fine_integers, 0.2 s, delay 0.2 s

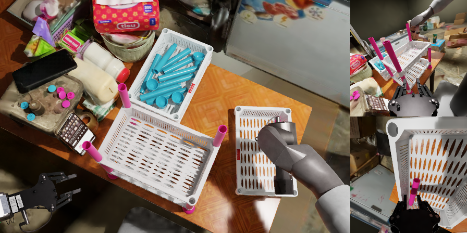R 553 -151 46, 36 -16 -92, -36 89 -29, 28. L 174 281 228, 71 -65 -25, -70 -69 -18, 28. Camera 172 17 1018, 30 14 -94, 43 -90 0
55288,-15111,4626,-5927,27277,-3328,2846,17372,28124,22804,20125,-10119,16762,2761

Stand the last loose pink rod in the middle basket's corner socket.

55892,-14851,4964,-5649,27355,-3195,2900,17375,28100,22813,20133,-10130,16774,2736
